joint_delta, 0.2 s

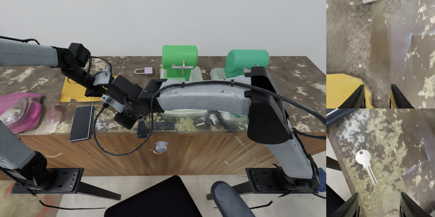R joints 70 136 115 -33 3 3, 211 163 65, 24 53 -81, 91 -41 1, 41. L joints -11 104 68 -40 28 77, 348 253 55, 11 -50 -86, -99 -2 -12, 26. Camera -80 6 535, 58 0 -81, 0 -100 0

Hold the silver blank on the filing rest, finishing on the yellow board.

R485485471528393349497 L500500500500500500501
